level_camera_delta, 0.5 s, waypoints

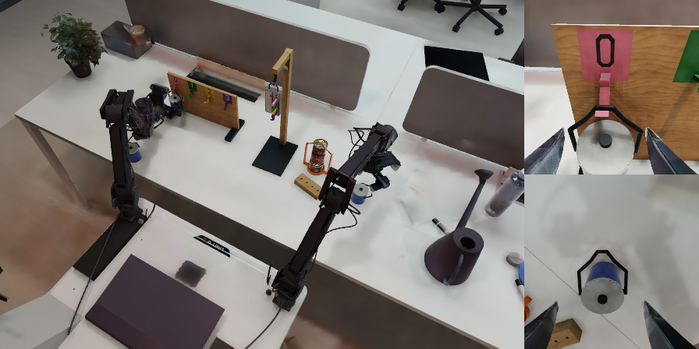R 360 1091 797, 4 100 1, 40 0 -92, 81. L -363 1084 1220, 43 12 90, 90 -1 -43, 74. Camera 1189, 0 80 60, 100 0 0

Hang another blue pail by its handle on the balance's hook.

R500500500500500500501 L471495448485495499506
